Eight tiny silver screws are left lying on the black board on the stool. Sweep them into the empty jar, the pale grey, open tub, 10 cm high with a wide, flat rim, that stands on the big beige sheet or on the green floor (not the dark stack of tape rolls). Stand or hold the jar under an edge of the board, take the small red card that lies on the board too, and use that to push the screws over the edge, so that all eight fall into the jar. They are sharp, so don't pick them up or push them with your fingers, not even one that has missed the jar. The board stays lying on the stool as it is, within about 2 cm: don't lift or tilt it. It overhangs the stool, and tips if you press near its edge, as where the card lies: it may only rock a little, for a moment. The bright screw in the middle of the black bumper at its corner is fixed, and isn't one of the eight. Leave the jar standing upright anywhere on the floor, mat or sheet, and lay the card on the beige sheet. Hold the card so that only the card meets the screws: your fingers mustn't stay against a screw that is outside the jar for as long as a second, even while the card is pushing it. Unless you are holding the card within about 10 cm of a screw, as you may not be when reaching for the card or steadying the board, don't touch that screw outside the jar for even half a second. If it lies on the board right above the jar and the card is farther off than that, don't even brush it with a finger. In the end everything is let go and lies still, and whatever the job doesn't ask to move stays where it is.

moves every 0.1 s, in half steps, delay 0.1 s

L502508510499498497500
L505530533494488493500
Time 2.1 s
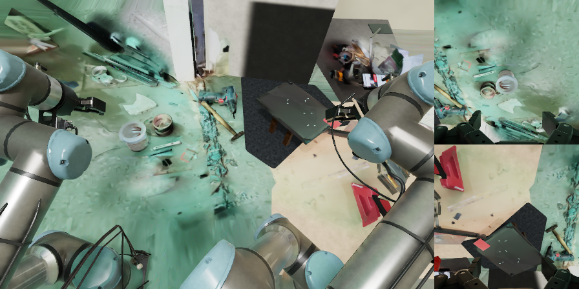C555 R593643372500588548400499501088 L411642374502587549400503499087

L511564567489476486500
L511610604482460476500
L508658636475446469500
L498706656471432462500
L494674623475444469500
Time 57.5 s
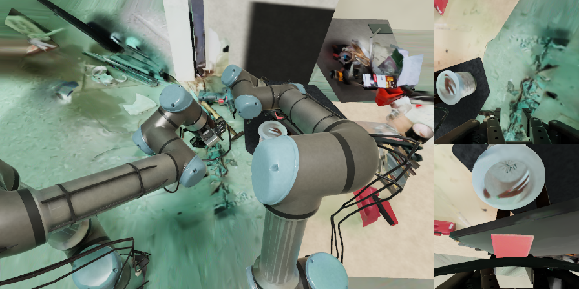C555 R576690425580560508485507599046 L503692386536591522422542453034

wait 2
R509502480500502500490
R533500429501510503490
R561500359501520507490
R585504288501530512490
R595516238502538514490
R574516283501530512490
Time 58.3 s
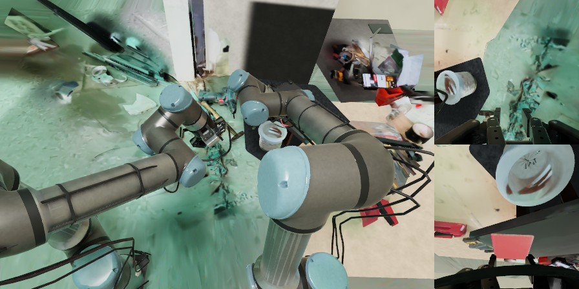C555 R582690411579562503491506599046 L503692386536591522422542453034

R563526289502530510490
R544526333501524507490
R529522381502516505490
R517516424501510503490
R510510459501506503490
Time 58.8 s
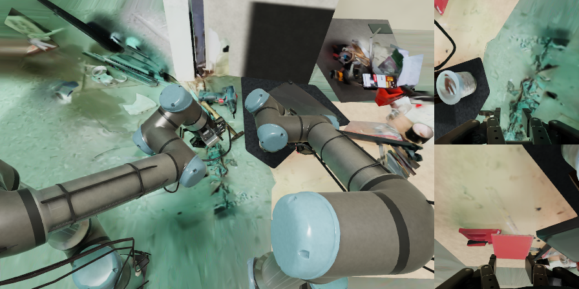C555 R591693382575566493505504600046 L503692386536591522422542453034

R506506478
R502502490
R503502495
hold
hold
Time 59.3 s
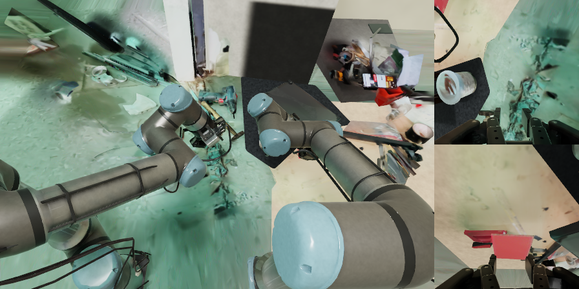C555 R592694378574566492507504600046 L503692386536591522422542453034

hold
R505526494500504500490
R520592472501516503490
R534672436500530504490
R545736393500544509490
R537702405501538507490
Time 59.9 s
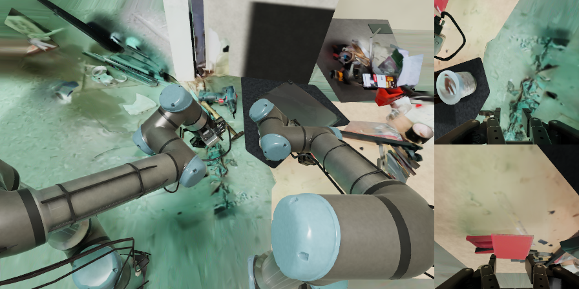C555 R594703374573567488513504599046 L503692386536591522422542453034

R536698384501540507490
R524658396500534504490
R516612422500524504490
R509570447499516502490
R505538471499508502490
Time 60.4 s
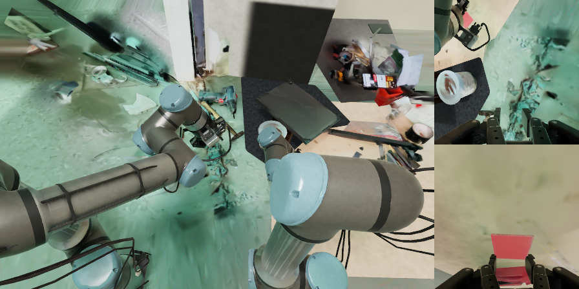C555 R599730359567570475531504595046 L503692386536591522422542453034

R502518486
R501510494
R501504498
hold
hold
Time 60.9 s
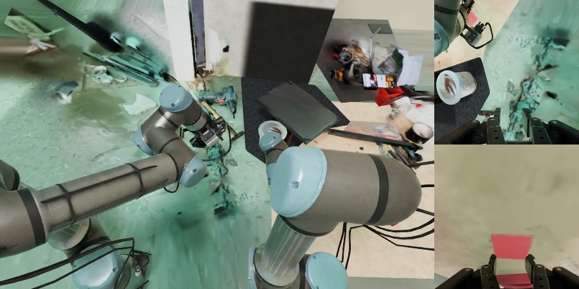C555 R600734357566570473534504594046 L503692386536591522422542453034

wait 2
R499508502
R500514500
R499518502
R500522500
R498524499
R498518499
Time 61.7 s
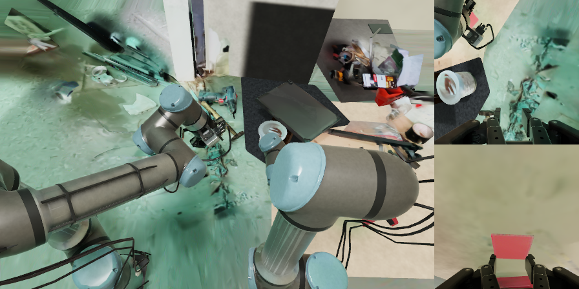C555 R600736357566570473534505594046 L503692386536591522422542453034

R500514500
R500512500
R500508500
R498504499
R498502499
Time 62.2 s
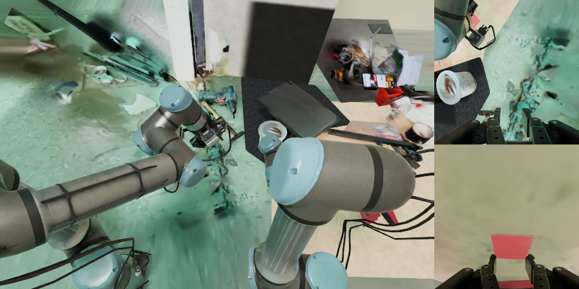C555 R600738357566570473534505594046 L503692386536591522422542453034

hold
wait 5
R501500498500500500518
R503500499500500500518
R502498501500500500520
R502498501500500500520
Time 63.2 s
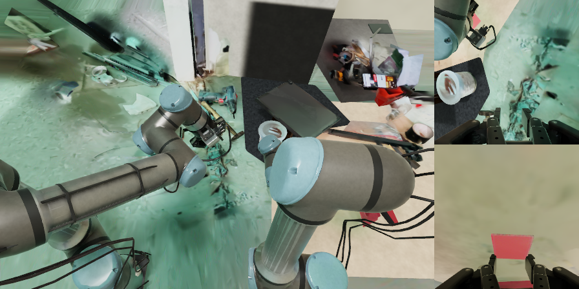C555 R600739356566570473534505594046 L503692386536591522422542453034

R502486501500500500520
R502476501500500500505
R502466501
R501458503
R501466503
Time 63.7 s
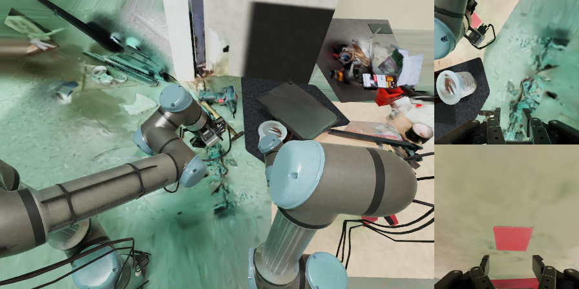C555 R600737356566570473534505594066 L503692386536591522422542453034

R501474503
R501484503
R501490503
R501494503
R501496503
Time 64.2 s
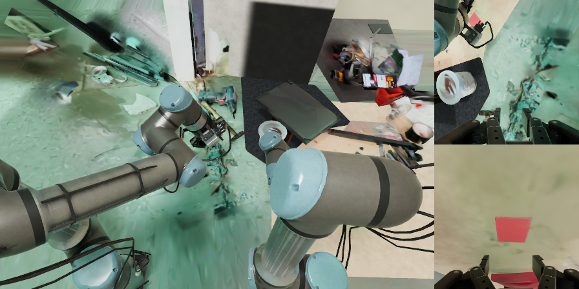C555 R600733356566570473534505594066 L503692386536591522422542453034

R501498503
hold
R500486504
R501452507
R501406507
R502366505
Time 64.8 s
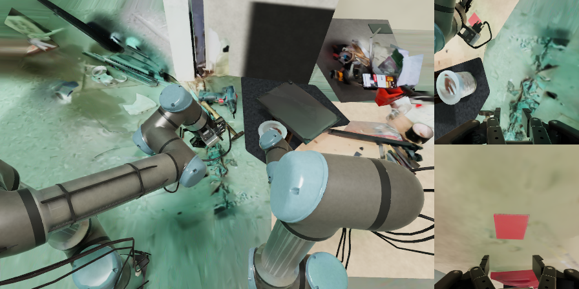C555 R600731357566570473534505594066 L503692386536591522422542453034

R501348498
R499362493
R500400491
R499438493
R500468496
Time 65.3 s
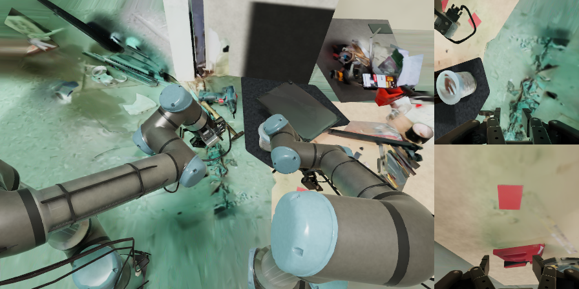C555 R600711357566570473534505594066 L503692386536591522422542453034

R499486497
R499494497
hold
hold
hold
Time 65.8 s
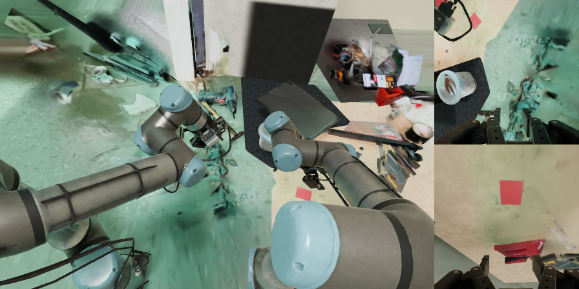C555 R600708357566570473534505594066 L503692386536591522422542453034

hold
hold
hold
hold
hold
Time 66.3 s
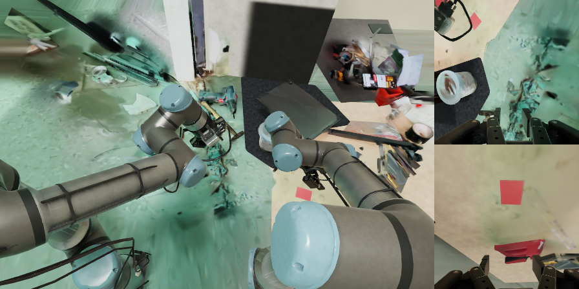C555 R600708356566570473534505594066 L503692386536591522422542453034

hold
hold
hold
hold
hold
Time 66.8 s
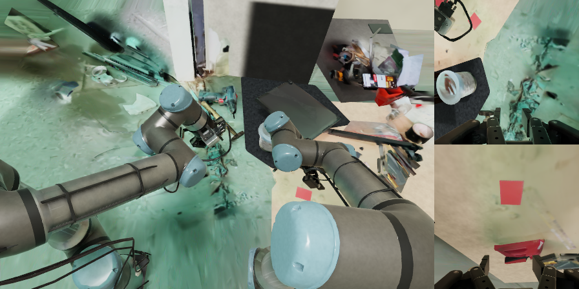C555 R600708357566570473534505594066 L503692386536591522422542453034

hold
hold
hold
hold
hold
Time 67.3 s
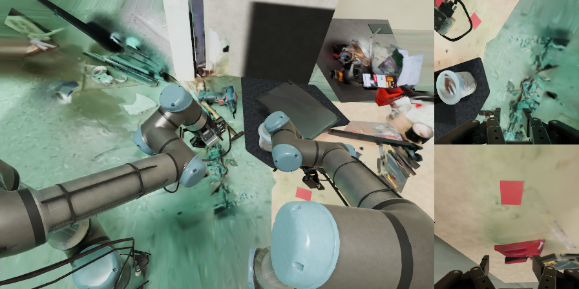C555 R600709356566570473534505594066 L503692386536591522422542453034

done
